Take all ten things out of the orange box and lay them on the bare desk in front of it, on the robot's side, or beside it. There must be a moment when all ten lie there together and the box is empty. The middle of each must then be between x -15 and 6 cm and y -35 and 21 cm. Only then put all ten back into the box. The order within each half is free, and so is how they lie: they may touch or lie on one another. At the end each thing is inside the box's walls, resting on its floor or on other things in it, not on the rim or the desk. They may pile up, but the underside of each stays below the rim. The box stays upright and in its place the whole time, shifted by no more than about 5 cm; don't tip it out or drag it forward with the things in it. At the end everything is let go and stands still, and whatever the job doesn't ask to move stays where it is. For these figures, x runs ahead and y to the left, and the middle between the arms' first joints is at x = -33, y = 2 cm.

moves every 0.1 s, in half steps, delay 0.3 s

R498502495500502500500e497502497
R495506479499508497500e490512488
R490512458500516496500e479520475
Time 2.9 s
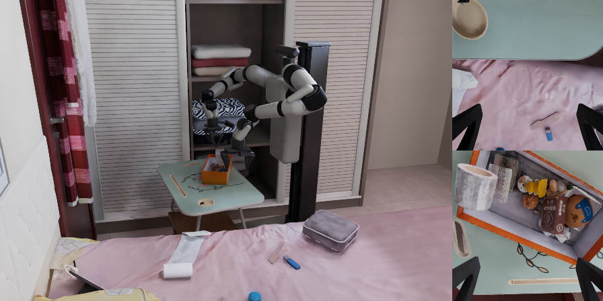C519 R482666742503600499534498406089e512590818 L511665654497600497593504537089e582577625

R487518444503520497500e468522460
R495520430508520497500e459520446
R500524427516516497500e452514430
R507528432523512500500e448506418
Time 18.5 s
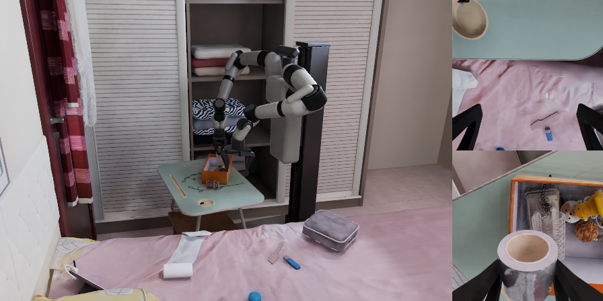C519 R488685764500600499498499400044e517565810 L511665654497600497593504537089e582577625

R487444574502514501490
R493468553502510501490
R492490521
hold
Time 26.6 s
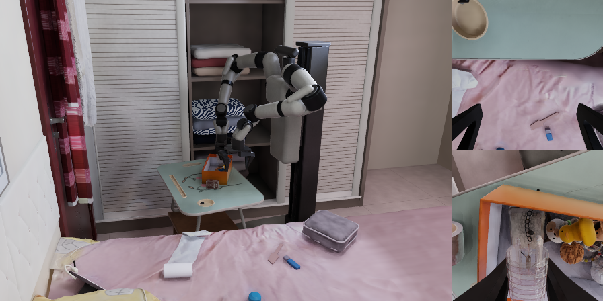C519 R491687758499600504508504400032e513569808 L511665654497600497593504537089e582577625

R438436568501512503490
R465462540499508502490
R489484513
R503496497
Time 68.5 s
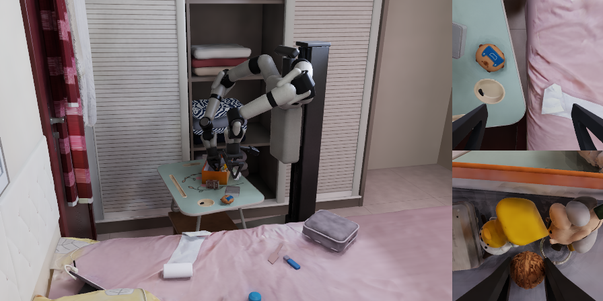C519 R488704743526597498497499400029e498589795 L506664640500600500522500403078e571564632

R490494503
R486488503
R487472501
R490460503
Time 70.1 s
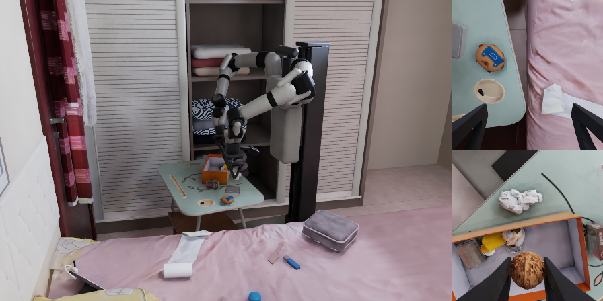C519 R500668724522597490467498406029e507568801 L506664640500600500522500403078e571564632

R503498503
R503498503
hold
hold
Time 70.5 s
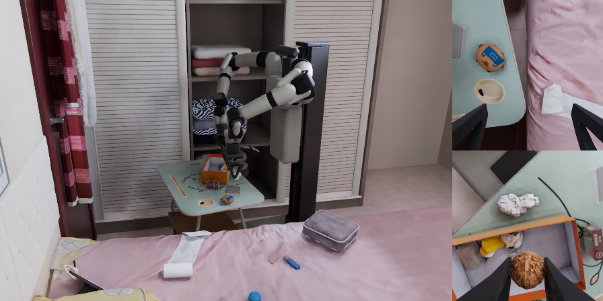C519 R500669725522597491467498406029e507567801 L506664640500600500522500403078e571564632

R505508493501502498490e492506493
R514532473500508496490e475524476
R527564446498516495490e454548453
R552590424497520492490e443574431
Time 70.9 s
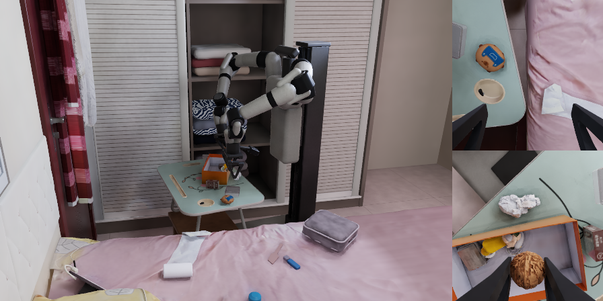C519 R500669726522597491467499406029e506568801 L506664640500600500522500403078e571564632

R571602416498520493490e443592414
R579602415500518496490e453600405
R584590419500514500490e468600404
R581572428501510503490e483590410
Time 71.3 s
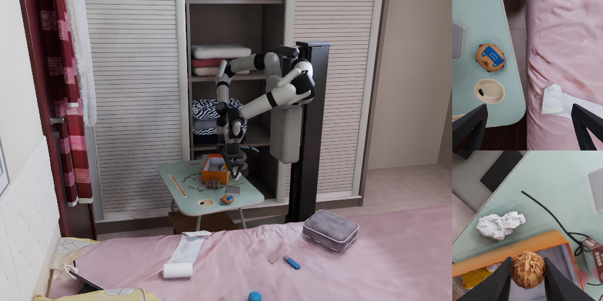C519 R506685714523596487452500412029e498580789 L506664640500600500522500403078e571564632

R569550441500508504490e493572427
R545528461e499544452
R520510480e501518479
R503504493
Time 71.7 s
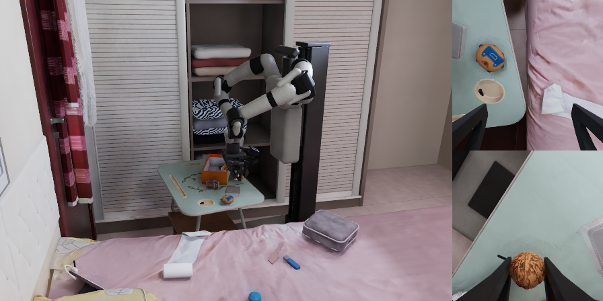C519 R519699702521597487445500417029e493594775 L506664640500600500522500403078e571564632

R496502499
hold
hold
hold
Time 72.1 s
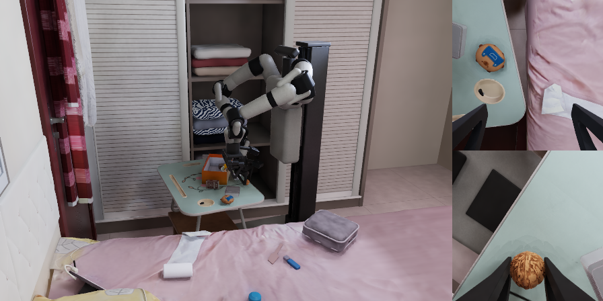C519 R523701698520597486445500417029e493599770 L506664640500600500522500403078e571564632

hold
hold
hold
R500508500
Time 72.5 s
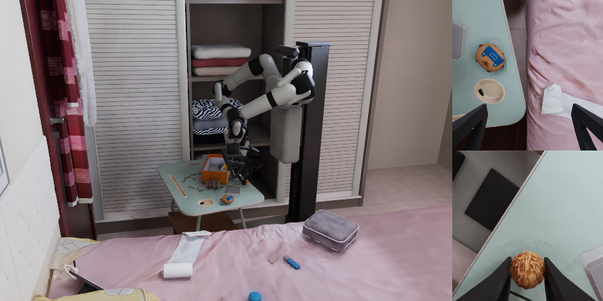C519 R523701698520597486444500417029e493599770 L506664640500600500522500403078e571564632

R500516500
R498518499
R503512497
R504504495498498499516
R502500494497498501516
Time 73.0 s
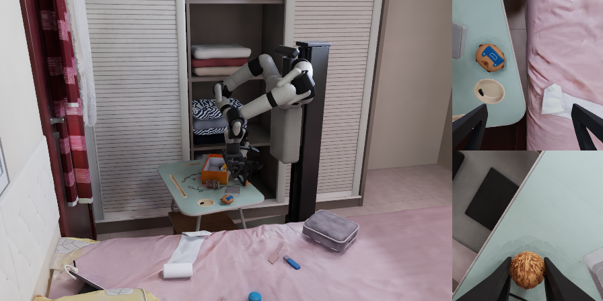C519 R523703699520597487443500418029e493600770 L506664640500600500522500403078e571564632

R500484496497498501515
R500468496
R495438502
R484420513502504501500
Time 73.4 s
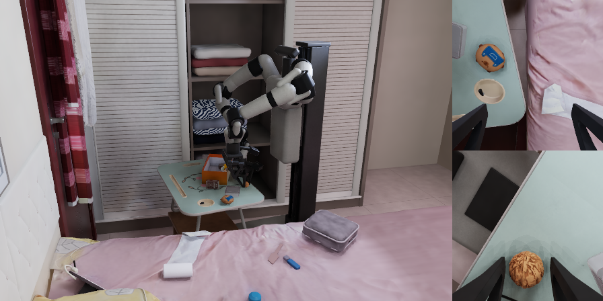C519 R523704699520597486443500418043e493600770 L506664640500600500522500403078e571564632

R464418540504520501500
R449428566506532502500
R440438586507538503500
R438438584506538502500
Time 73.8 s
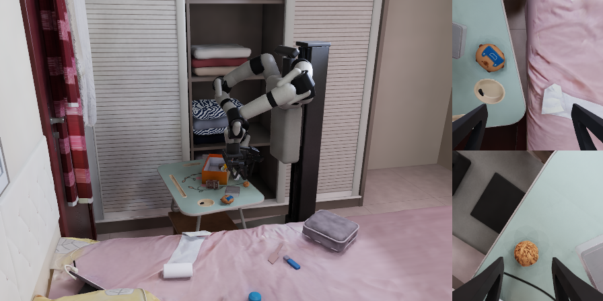C519 R523689701521597485440500420044e493591776 L506664640500600500522500403078e571564632

R436434578506538502500
R437434581506538502500
R460460549503522503500
R485484518499508502500
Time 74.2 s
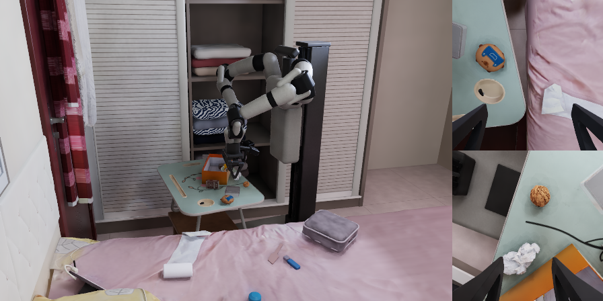C519 R513678718517597485421504438044e499579792 L506664640500600500522500403078e571564632

R503496497
R504496495
R501498496
R501498496
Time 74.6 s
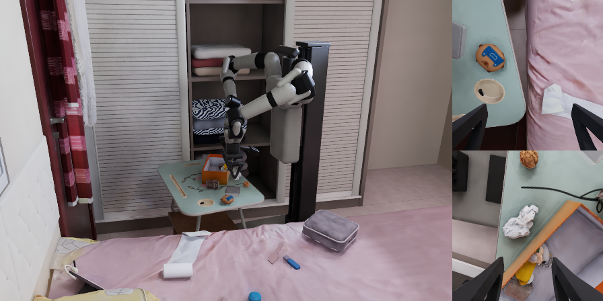C519 R507673725514598485415504447044e504571800 L506664640500600500522500403078e571564632

hold
hold
hold
R480518520501510498500e505506510
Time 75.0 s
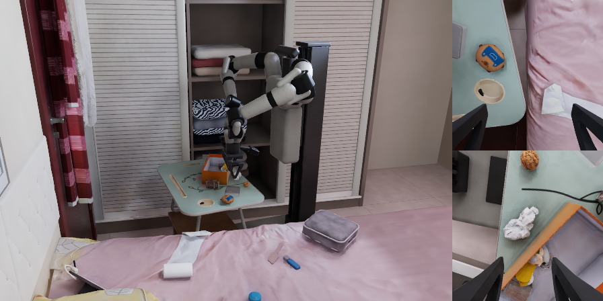C519 R507673724514598485415504447044e505572800 L506664640500600500522500403078e571564632

R437560577503534497500e521518536
R410598641509554499500e534524556
R430588647513548501500e533518549
R480542576507522498500e517508523
R503508510
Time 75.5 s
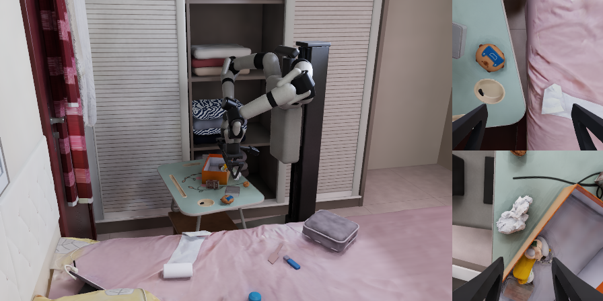C519 R496682737511598483407504465044e507573804 L506664640500600500522500403078e571564632

R501500492
R499500497
R497500497
R497500497
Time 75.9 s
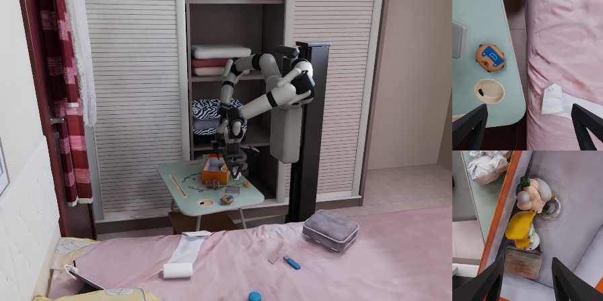C519 R494688748511598485403507475044e511575809 L506664640500600500522500403078e571564632

R499510502488498493500
R500522504477496487500
R500524522485500490500
R502526522496502494500
R504526506
R500524504
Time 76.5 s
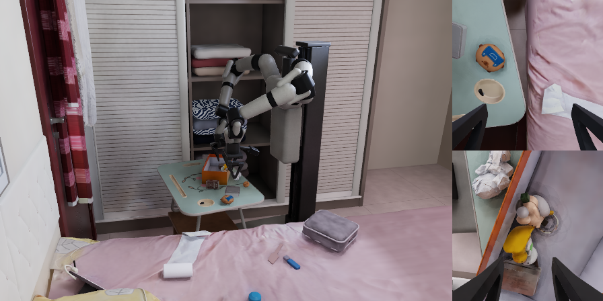C519 R494690747516595474404508472044e511576810 L506664640500600500522500403078e571564632

R502526501
R498528499
R499524502
R501524503
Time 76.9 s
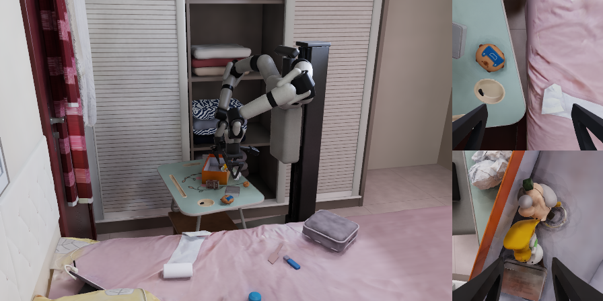C519 R494695748518595473404510473044e511579810 L506664640500600500522500403078e571564632

R499528502
R499524502
R504516501
R497512501
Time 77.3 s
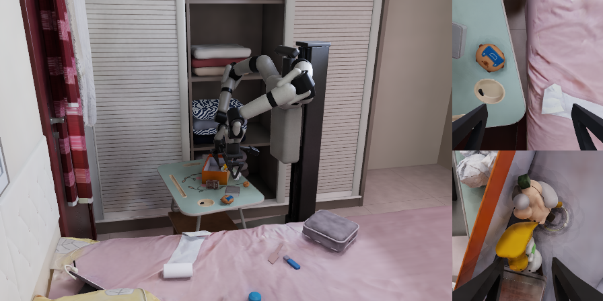C519 R494699748517595473404510473044e509582809 L506664640500600500522500403078e571564632

R497508503499498502460
R499506502500498500460
R499504502500500500470
R499504504502500501476
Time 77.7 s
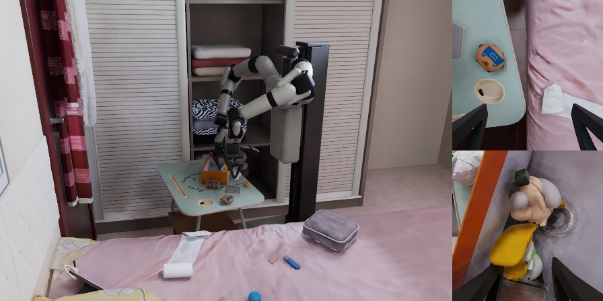C519 R494701748518595473404510473037e508584809 L506664640500600500522500403078e571564632

R500502504502500501476
R500502504502500501476
R500488504
R499472504
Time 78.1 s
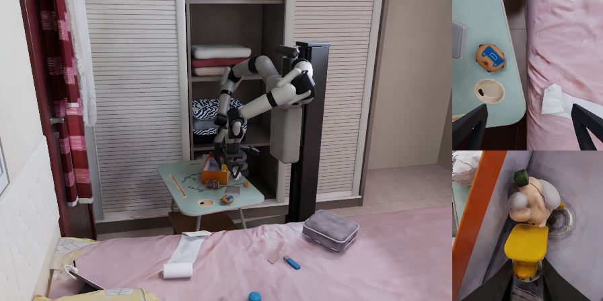C519 R494702747518594472404510472025e508584809 L506664640500600500522500403078e571564632

R499442502
R496420505
R494406493500496500490
R493400485500492500490
R492412452500480500490
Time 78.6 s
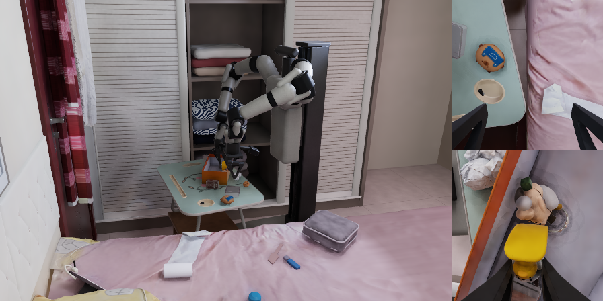C519 R495692747517595472405509471025e511578810 L506664640500600500522500403078e571564632

R488430429502470501490
R487436410500464500490
R492434403499462502490
R491438411501464503490
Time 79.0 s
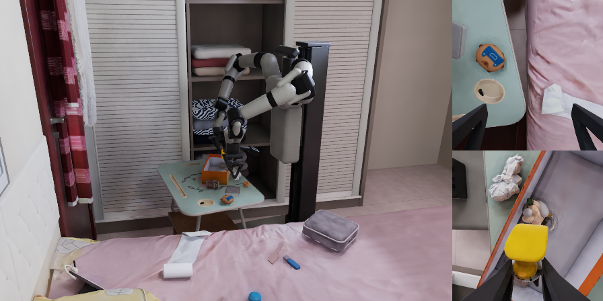C519 R493678742520595475408510463025e514570811 L506664640500600500522500403078e571564632

R493440412502464501490
R492464448500478500490
R496488483499492502490
R503502508
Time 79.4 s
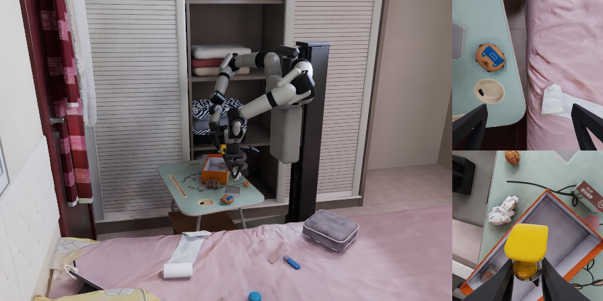C519 R492665723527594480420510441025e507568803 L506664640500600500522500403078e571564632

R501502509
R498500506
R498500506
R500500504
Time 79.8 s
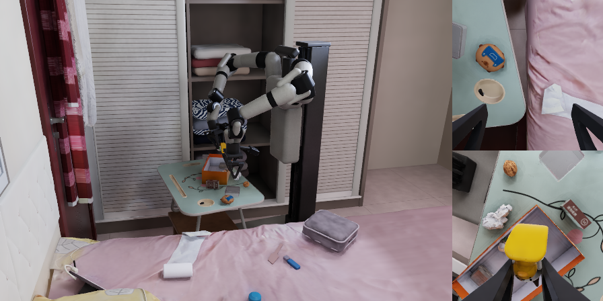C519 R491662717527594481424509435025e504568799 L506664640500600500522500403078e571564632

hold
hold
hold
hold
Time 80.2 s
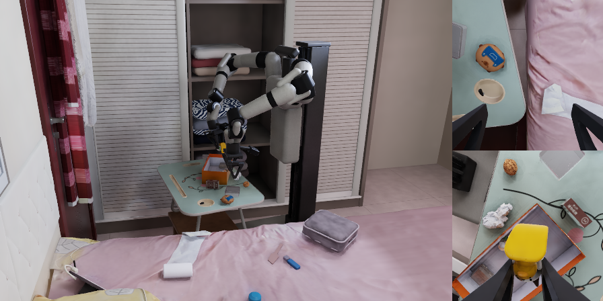C519 R491662718527595482424509435025e504568799 L506664640500600500522500403078e571564632

R496504494500496500490e494506493
R487518478500486500490e480522480
R477538455497474501490e462546460
R478554428496462500490e450570440
R486568413496456499490e447590424
R494578404497452497490e453604414
